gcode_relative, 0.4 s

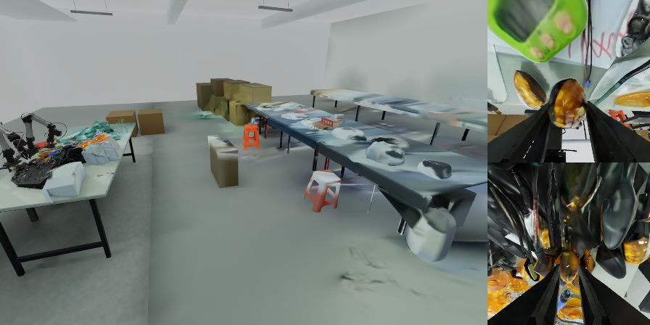R 225 -353 93, 26 1 -96, -96 8 -26, 25. L 215 212 58, -32 -8 -95, 17 -99 2, 46. Camera 1726 -3287 1052, 27 88 -39, 95 -30 0

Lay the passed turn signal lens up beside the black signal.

T1 G91 G1 X-0.1 Y-0.1 Z0.1 A0.0 B-0.2 C0.1 S23.6
T2 G91 G1 X0.0 Y0.2 Z-0.5 A-0.1 B0.0 C0.2 S0.1
